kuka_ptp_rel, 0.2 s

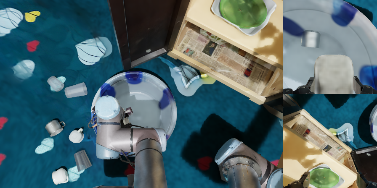R joints 45 -126 110 -93 -70 -42, 376 -274 622, 47 3 -88, -2 100 3, 87. L joints 82 -91 146 -145 -90 -22, 329 308 210, 0 0 -100, -25 97 0, 74. Camera 209 219 1101, 24 -4 -97, -14 -99 0

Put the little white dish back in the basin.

R: GRIP(87.6)
L: PTP_REL {A1 -4.12, A2 11.51, A3 0.29, A4 -11.59, A5 -0.12, A6 -6.33}
L: GRIP(33.7)
